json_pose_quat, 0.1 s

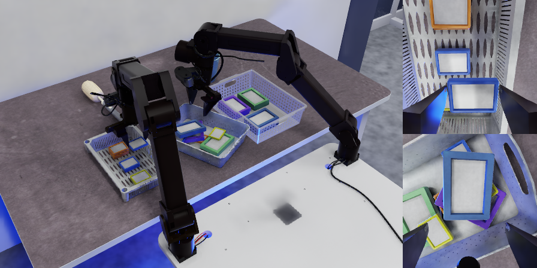R 366 3 108, -6 19 -98, 100 -6 -8, 84. L 347 240 95, -2 0 -100, 1 -100 0, 57. Camera -592 658 955, 63 -44 -64, -57 -82 0
{"right": {"position": [0.366, 0.003, 0.108], "rotation": [0.093, -0.726, -0.680, -0.043], "gripper": 0.084}, "left": {"position": [0.347, 0.240, 0.095], "rotation": [0.000, -1.000, -0.006, 0.010], "gripper": 0.057}}

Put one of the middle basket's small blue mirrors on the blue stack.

{"right": {"position": [0.367, 0.007, 0.103], "rotation": [0.098, -0.731, -0.674, -0.036]}, "left": {"position": [0.358, 0.268, 0.096], "rotation": [-0.001, -1.000, -0.005, 0.007], "gripper": 0.047}}
